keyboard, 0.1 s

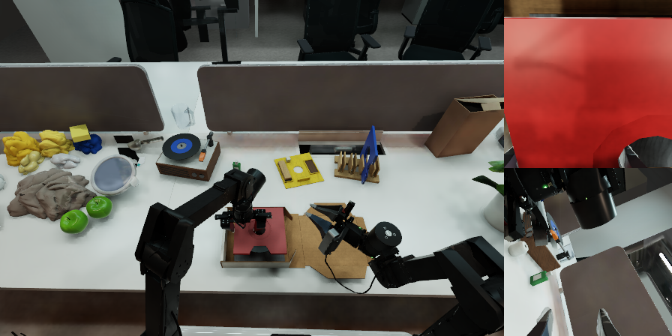R 160 631 389, -82 -9 56, 28 -92 27, 30. L -38 752 399, 0 100 0, 100 0 0, 61. Camera 819, -1 75 66, 100 2 0

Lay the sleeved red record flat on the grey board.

R> d4 w3 k1 e1 j1 L> x40
